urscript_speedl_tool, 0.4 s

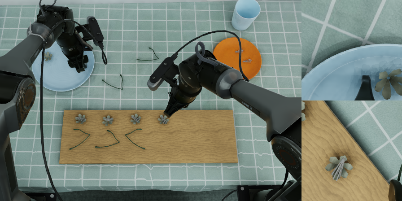R 88 776 278, -10 99 7, 61 1 79, 2. L -192 826 423, 6 100 2, 36 0 -93, 43. Camera 847, 2 94 34, 100 -2 0

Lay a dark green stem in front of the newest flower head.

speedl(in_tool([-0.079, -0.195, 0.034, 0.02, -0.01, -0.26]), a=5) # right
rq_move(255) # right
speedl(in_tool([-0.002, -0.002, 0.000, 0.00, 0.00, 0.00]), a=5) # left
rq_move(146) # left
